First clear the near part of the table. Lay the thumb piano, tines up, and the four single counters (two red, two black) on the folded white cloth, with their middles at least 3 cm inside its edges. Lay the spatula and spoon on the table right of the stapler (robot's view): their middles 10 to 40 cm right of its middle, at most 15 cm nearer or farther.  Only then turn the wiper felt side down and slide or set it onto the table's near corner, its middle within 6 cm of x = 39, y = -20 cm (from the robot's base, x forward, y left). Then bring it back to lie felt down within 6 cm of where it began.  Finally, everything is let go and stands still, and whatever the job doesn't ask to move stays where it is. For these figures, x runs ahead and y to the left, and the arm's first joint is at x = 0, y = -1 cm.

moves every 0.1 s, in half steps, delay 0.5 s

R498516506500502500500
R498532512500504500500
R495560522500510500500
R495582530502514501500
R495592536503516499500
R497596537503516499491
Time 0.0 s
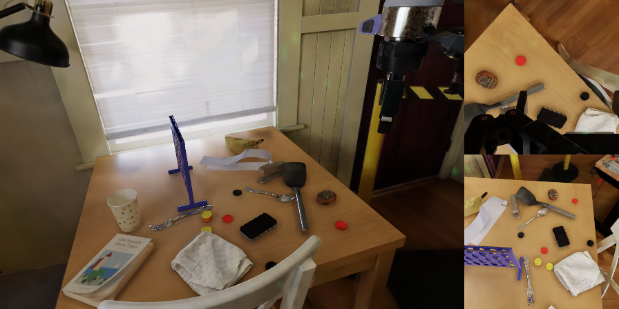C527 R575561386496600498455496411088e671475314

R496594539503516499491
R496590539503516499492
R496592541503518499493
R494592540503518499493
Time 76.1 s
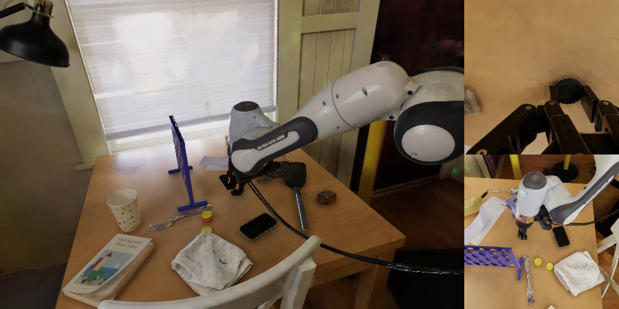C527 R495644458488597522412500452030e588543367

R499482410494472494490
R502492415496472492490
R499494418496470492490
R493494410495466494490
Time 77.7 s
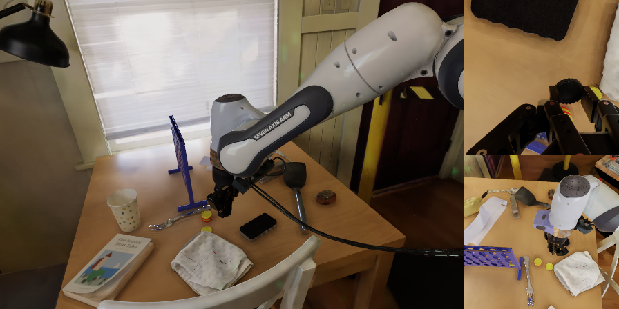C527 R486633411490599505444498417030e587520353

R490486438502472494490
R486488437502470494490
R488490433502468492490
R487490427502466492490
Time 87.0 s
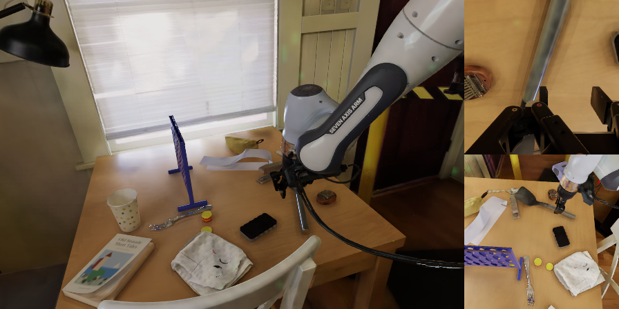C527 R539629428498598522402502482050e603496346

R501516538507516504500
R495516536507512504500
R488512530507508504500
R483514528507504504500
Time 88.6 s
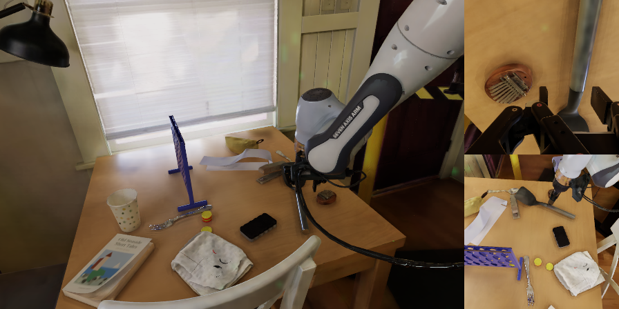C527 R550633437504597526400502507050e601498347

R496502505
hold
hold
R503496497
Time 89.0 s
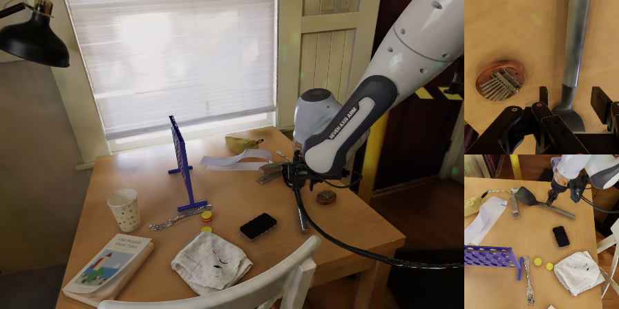C527 R547634439502596528400500507050e599500347

R501496496
R502498494
R500498494
R500498494
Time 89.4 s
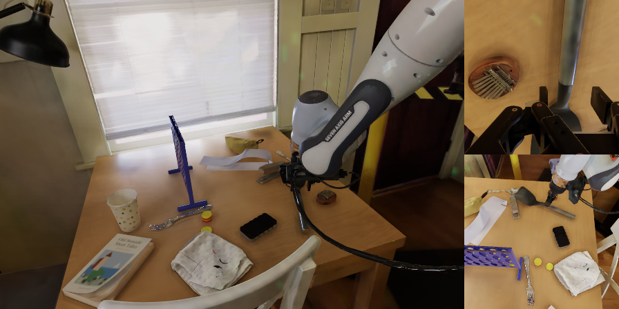C527 R547634440502596528400500506050e598501348

R500498494
R500498494
R502496494
R501496496
R503496497
R503498497
R503498497
R504500495
R503500497
hold
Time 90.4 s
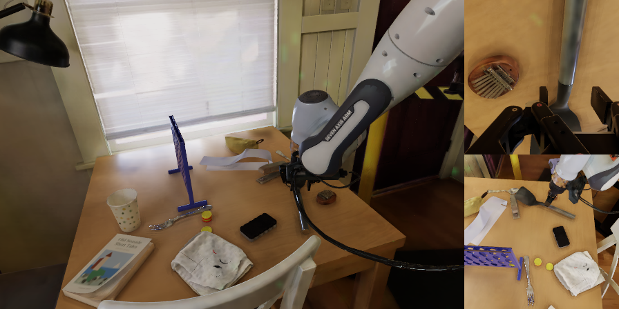C527 R547634440501596528400500506050e599501348

hold
hold
hold
R498518499501502498500
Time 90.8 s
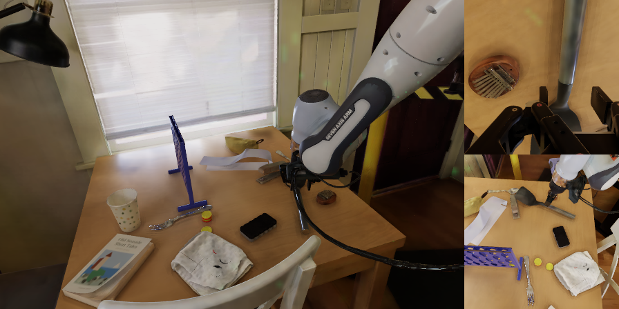C527 R547634440501596528400500506050e599500348

R496532501
R496544501501504498500
R494544505
R493544510504506499500
R491540514504506501500
R489538515504506501500
R488536517504506501500
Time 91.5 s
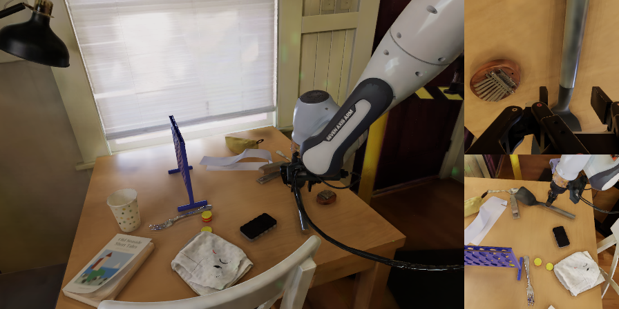C527 R547635438502596526400500506050e599501348

R488532519504506499500
R486532519504506499500
R483532520504506499500
R483528520504506501500
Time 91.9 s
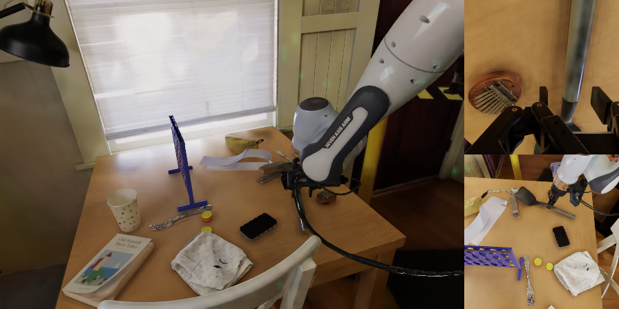C527 R548640437502597526400500507050e597503349

R485524520504504501500
R486520519504504501500
R488518519504504501500
R488516519504504499500
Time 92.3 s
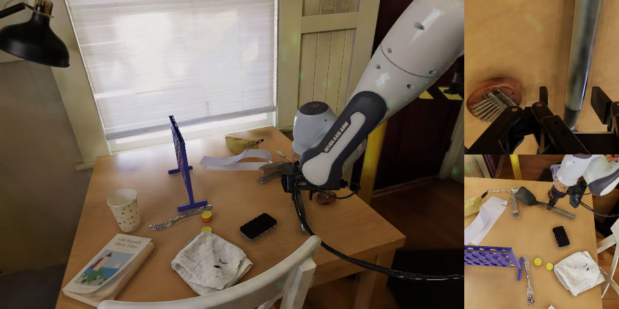C527 R548642437503597526400501507050e596504349

R488516517504504499500
R489516515
R492512512
R496506507503502499460
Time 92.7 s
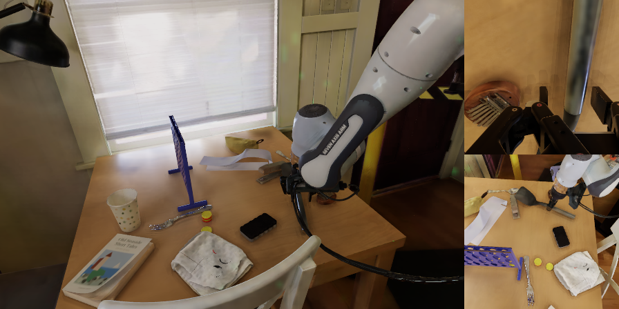C527 R548643437502597526400500508050e595505350

R499500504502500501460
R501496503502500501460
R504494499500500500461
R505494497500500500471
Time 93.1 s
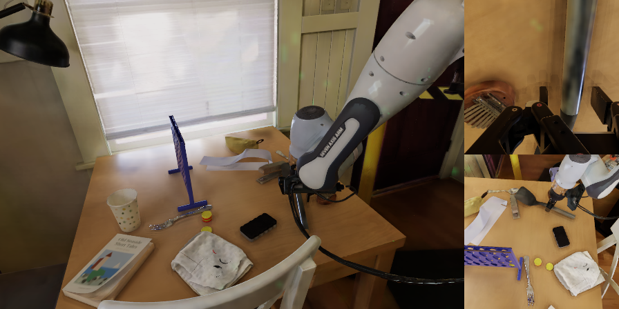C527 R546645439503596527400500509050e594507350

R505494497500500500480
R505494497500500500480
R505494497500500500480
R504494495
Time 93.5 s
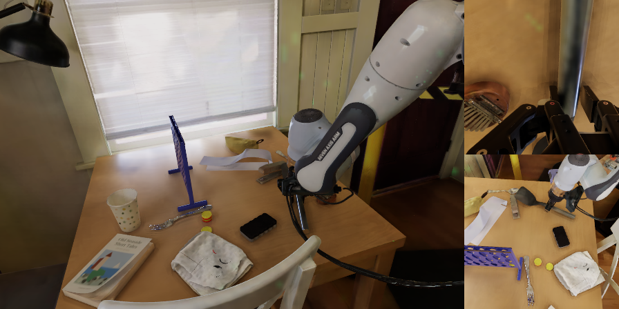C527 R545646440502596528400500509021e593508351

R504496495
R502496494
R502496494
R502496494
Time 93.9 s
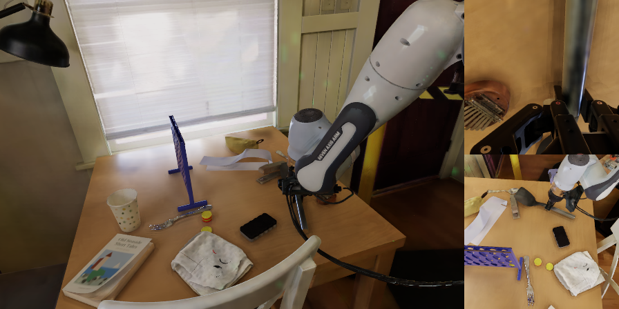C527 R546646440503596528400500509020e593508351

R504496495
R503496497
R503496497
R501496498
hold
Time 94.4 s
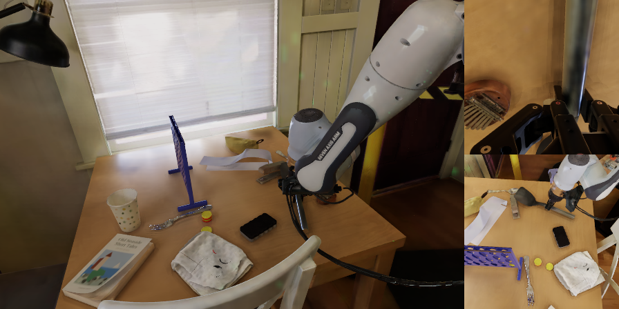C527 R546646440503596528400500509020e593508351

hold
hold
hold
hold
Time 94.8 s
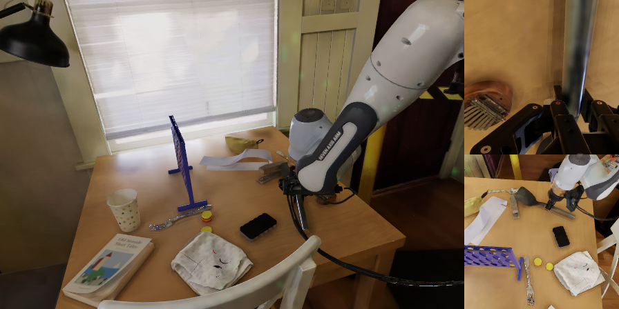C527 R546645439503596528400500510020e594508350

R500484500
R500464500
R504428520500496500490
R511396539499494497490
R523406560497490497490
R528426576497486495490
R531452589497484495490
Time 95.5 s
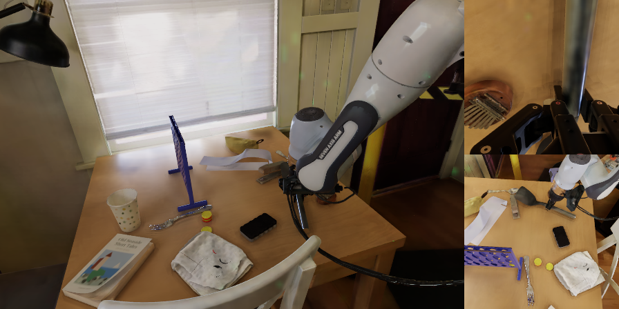C527 R546644440502596528400499510020e595506350

R522478570498486493490
R517496572495486494490
R509504576495484494490
R509508591497482495490
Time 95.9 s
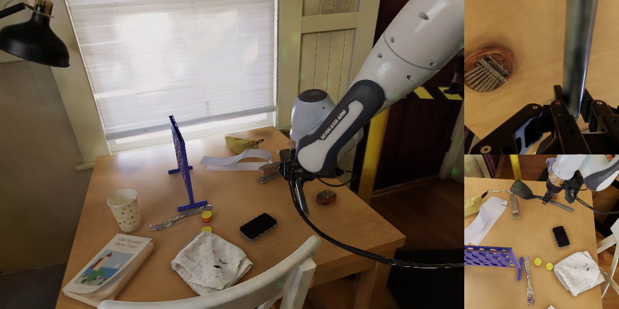C527 R548629448499596529400497506020e599502351

R504512579497486495490
R507516584497486495490
R504520587497486495490
R505520598497484497490
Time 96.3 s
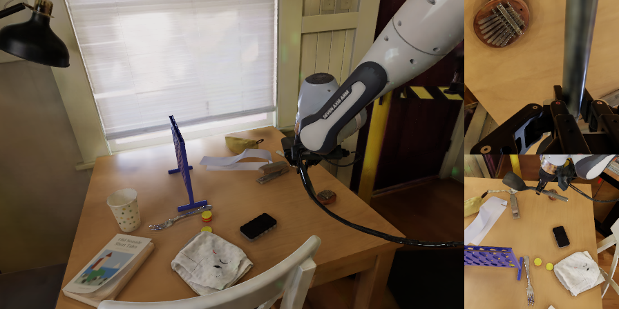C527 R552626458498596529400498500020e603501356

R502520580497488497490
R505520585496488499490
R503520589494486498490
R504520600494484498490
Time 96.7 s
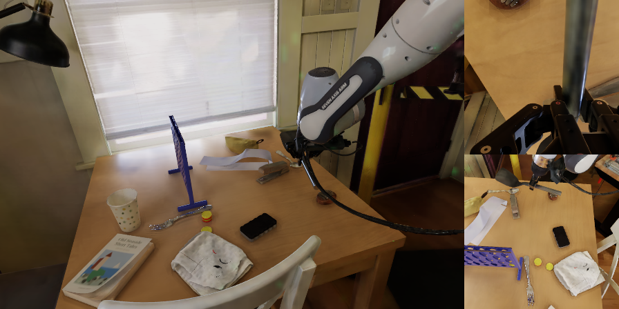C527 R555625469497596530400499494020e605504362

R499520582496488499490
R502524587496488499490
R501528589496486499490
R504530600496484501490
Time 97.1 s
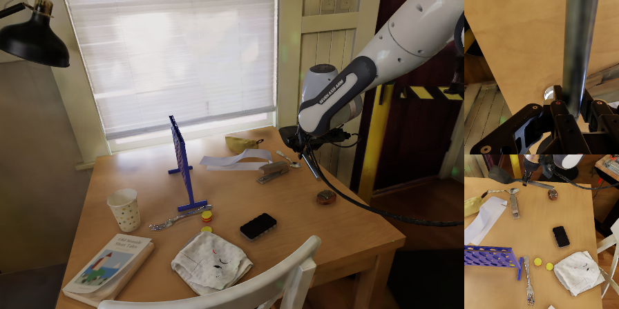C527 R558625480496596529401500488020e607509369

R501528582496488501490
R505538583496488501490
R505548585496488501490
R503556589496486501490
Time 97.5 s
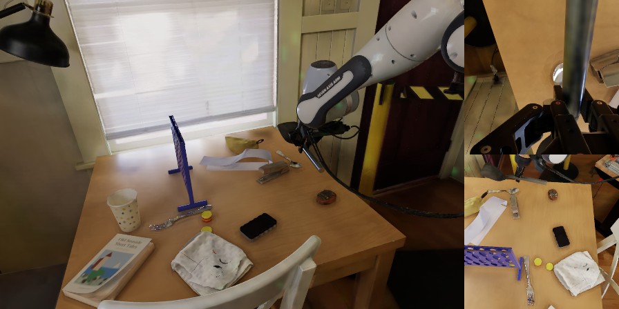C527 R560625491495596529402501482020e609515376

R501552576496488501490
R500562561496492501490
R497566543497494501490
R492566531497494503490
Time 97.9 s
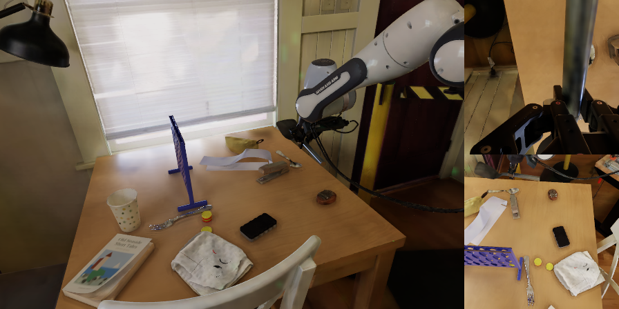C527 R563627500494596529403501477020e611522381

R492564525497494503490
R495554523497496503490
R497544522
R498540518
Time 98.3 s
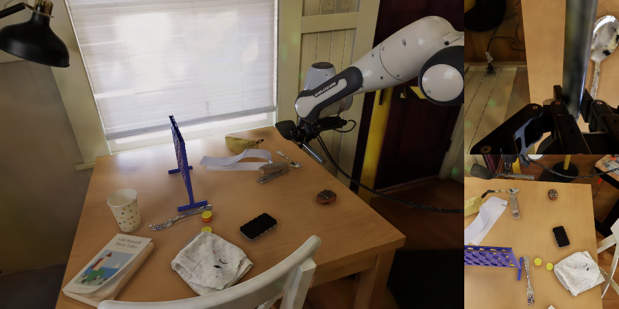C527 R564633509494596528404501473020e612533387

R500538513
R499538508
R500538506
R500536506
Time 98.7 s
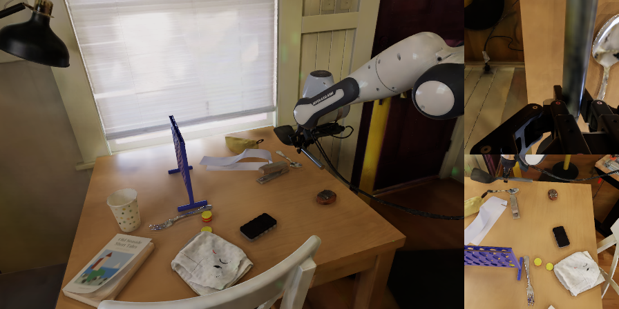C527 R564639511493596528404501472020e613539389

R500530506
R502526507
R502522507
R502520507
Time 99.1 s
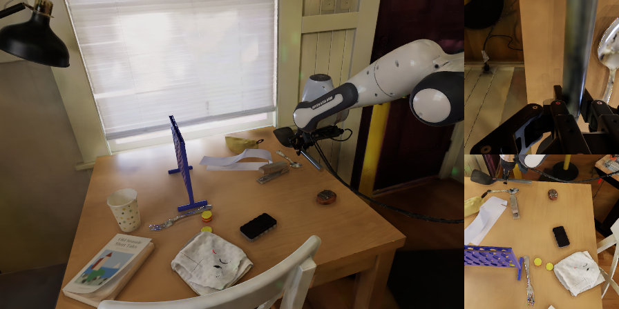C527 R563641512493596528404501472020e613542390

R502520507
R503520505
R502516507496498501516
R500508506497498501516
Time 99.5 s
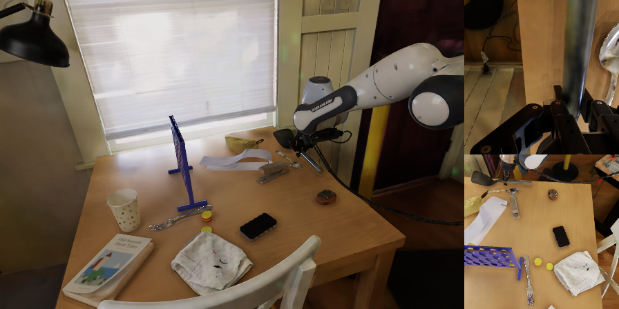C527 R563643512493596528404501472020e613544390

R496500507500498500516
R495496503500500500509
R494498498
R497500495
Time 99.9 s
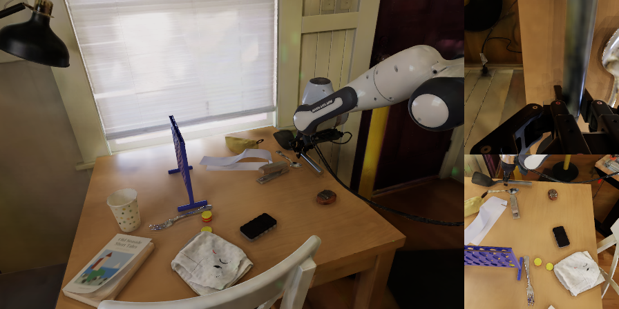C527 R564645512492596526404500471024e614546391

R501502496
R503502497
R503502497
hold
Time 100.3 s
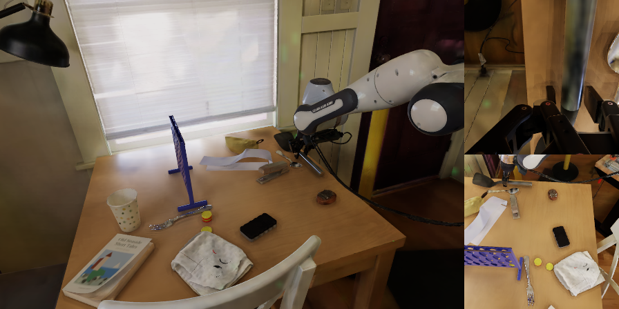C527 R563645513492596526404500471037e614548392

hold
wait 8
R502496501
hold
hold
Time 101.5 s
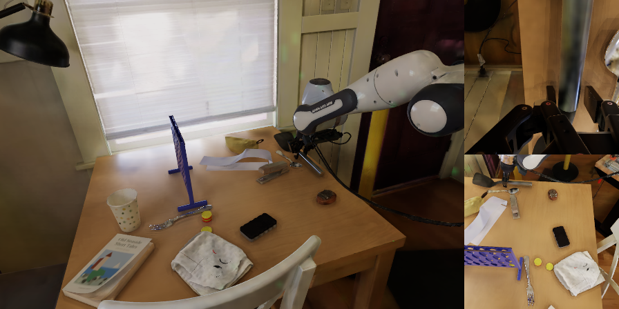C527 R563645512492596526404500471036e614548391

hold
hold
hold
R499480496
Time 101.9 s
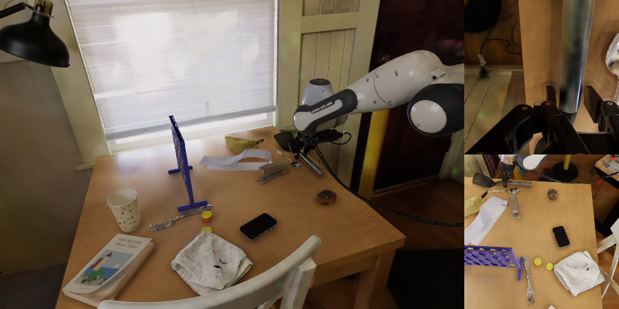C527 R564645512492596526404500471036e614547391

R501462492
R503454465498512499500
R507452437494526498500
R505466437494524498500
R506476420492530499505
R509486411492536499505
R510494428494530500500
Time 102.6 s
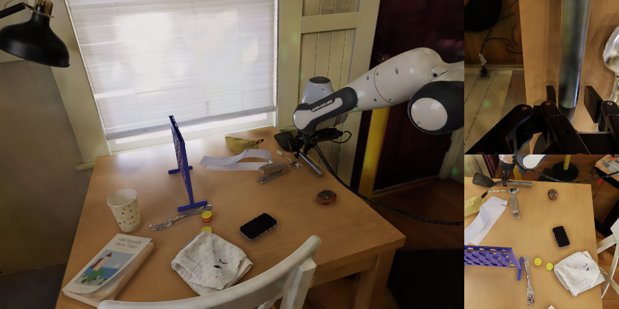C527 R564641511493596526403500474036e613542390

R510496421493532502506
R508496414493536502506
R507496433495530503505
R503496425495532503506
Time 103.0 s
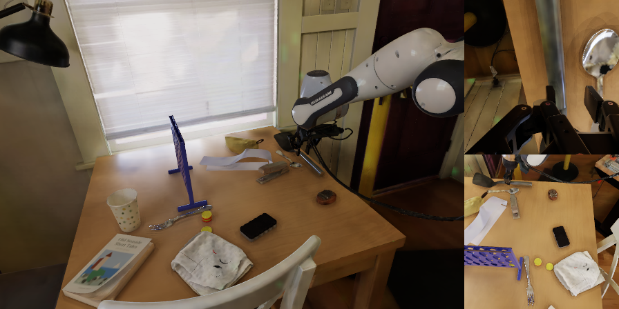C527 R564637503498597523401501488041e610533386

R501496416494536505506
R500498435494528505505
R499496429494530505506
R499496422494536505506
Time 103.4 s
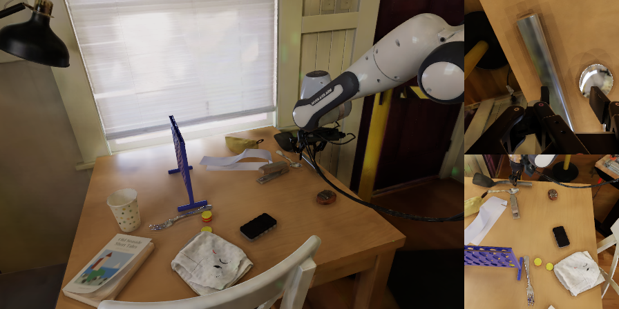C527 R566637491503598519400502506047e607524380

R498496439496528505505
R495494429496530505507
R496494421494536506507
R494494439496528505505
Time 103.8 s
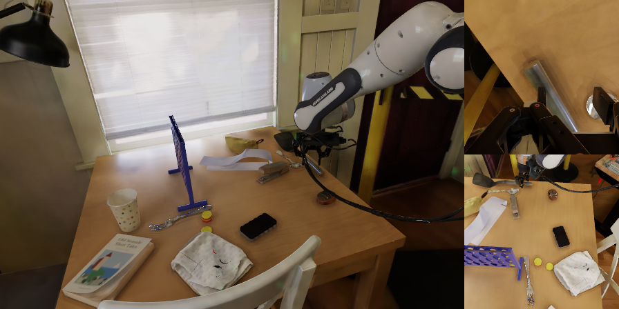C527 R567637481505599514403502523055e605518375

R494494431496530507505
R494494425496534507506
R493494443498528508506
R492492439498528508500
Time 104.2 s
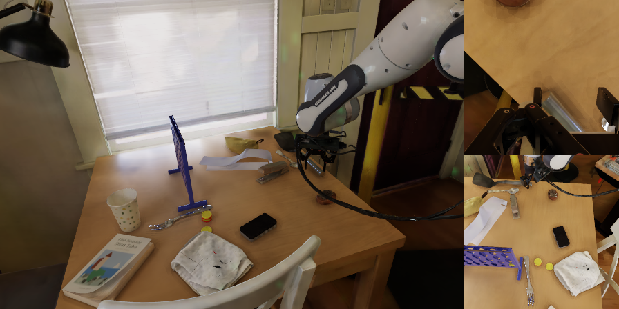C527 R569637469506599509410502543067e604512369

R489492442498528508500
R490492444499528508500
R488492450500524506500
R488492458500520506500
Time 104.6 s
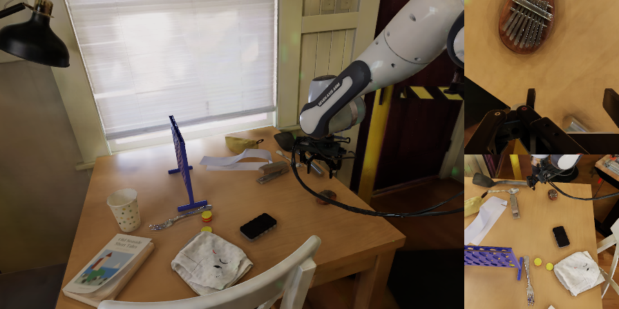C527 R570638459506600505417502556072e604507365

R487492469502518507500
R486492479502514507500
R486492485503510505500
R483492493503508505500
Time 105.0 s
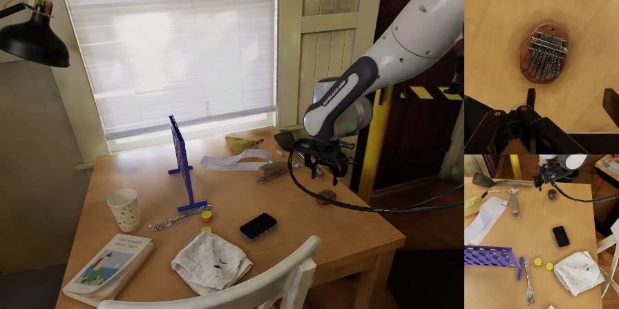C527 R571638450504600501427503568073e605503361

R481492494505506506500
R480492496505506506500
R481492494505506506500
R482492498505504506500
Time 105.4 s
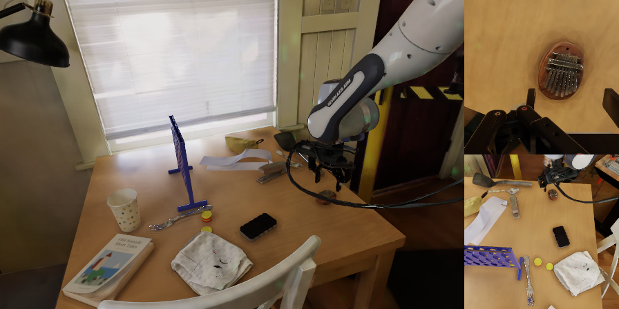C527 R571638443503600499434503575073e606500358

R480492504505502504500
R480492510
R479492514
R478492516
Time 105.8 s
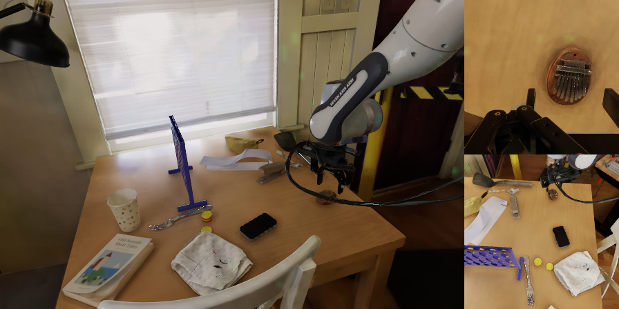C527 R572638441502600498437503577073e607499357

R478492516505498504500
R481494513
R484496510
R487498508
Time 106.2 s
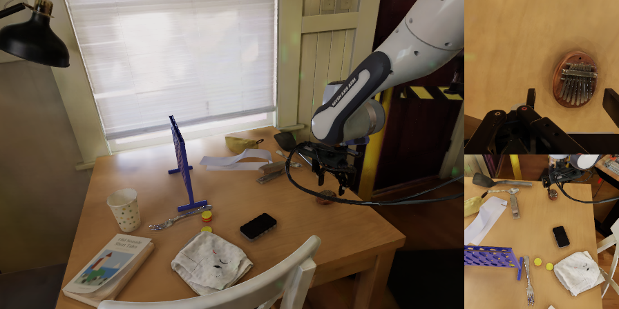C527 R572637439502600498438502579073e607498356

R492500506
R494502505
R497504501
R498506499
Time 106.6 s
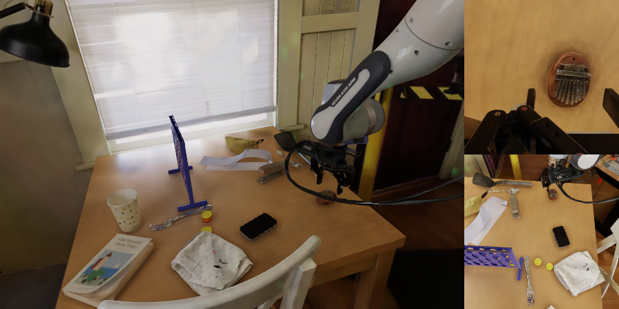C527 R570636441501600501438500578073e607498356

R500506500
R500506500
R501506503
R503506503
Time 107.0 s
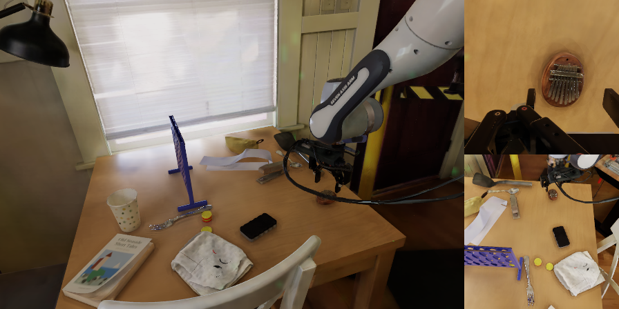C527 R569636441500600501438499578073e607498356

R503504503
R501502503
hold
hold
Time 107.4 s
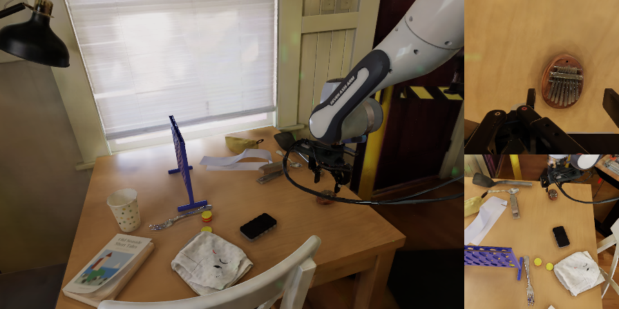C527 R569636441500600501438499578073e607498356

hold
hold
hold
hold
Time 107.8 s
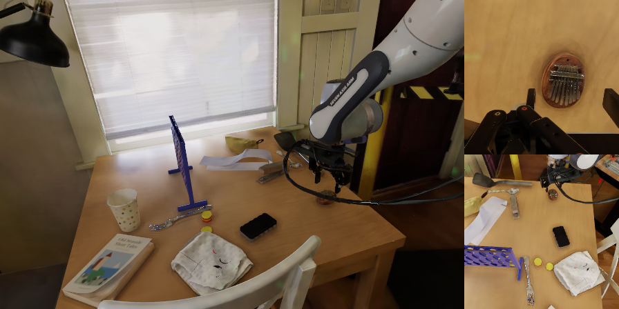C527 R569637441500600501438499578073e607498356

R503516499498506499500
R503528499498512499500
R503538499498516499500
R502534501501516498500
R499530502503516499500
R496524505503516499500
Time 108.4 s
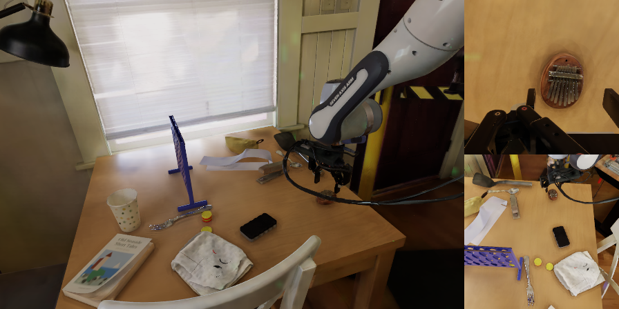C527 R569637441500600500438500579073e606499357

R496522507504514501500
R497520510504514501500
R497516510506512500500
R499516510506512500500
